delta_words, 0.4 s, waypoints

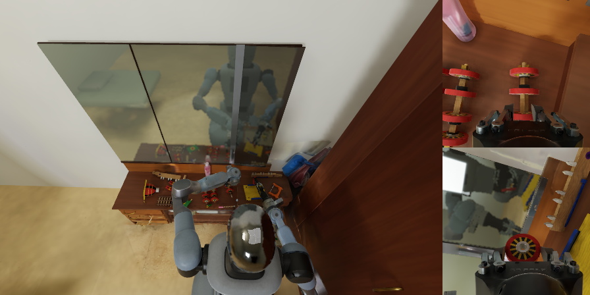R 251 1136 667, -27 21 94, 28 95 -13, 59. L 61 1259 697, -6 97 25, 97 0 24, 30. Camera 1340, 0 75 66, 100 0 0

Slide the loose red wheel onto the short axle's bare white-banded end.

R right 0 close 41 L right 2 down 46 away 11 ccw 1 open 1
